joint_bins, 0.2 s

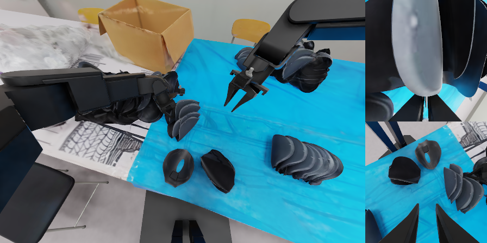R joints -96 39 109 -97 -43 68 7, 447 -125 264, -34 40 -85, 73 68 2, 26. L joints 62 -25 -94 66 93 -25 -67, 531 75 71, -34 -33 -88, -78 -42 46, 4. Torso joints 42. Base. Camera 216 25 569, 50 0 -87, 0 -100 0

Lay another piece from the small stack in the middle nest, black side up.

128 128 128 128 128 128 128 66 130 129 130 126 130 127 125 0 128 128 128 128
